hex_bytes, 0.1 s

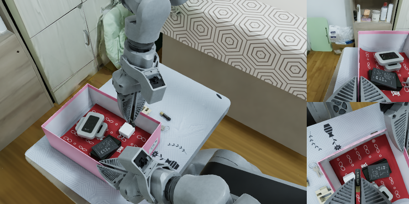R -61 638 463, -15 99 -8, -84 -17 -51, 8. L -128 686 338, -72 52 46, 54 0 84, 4. Camera 787, 0 78 63, 100 0 0

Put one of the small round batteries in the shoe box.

84D83A8A17C8822790FFF800800800800800800FFF
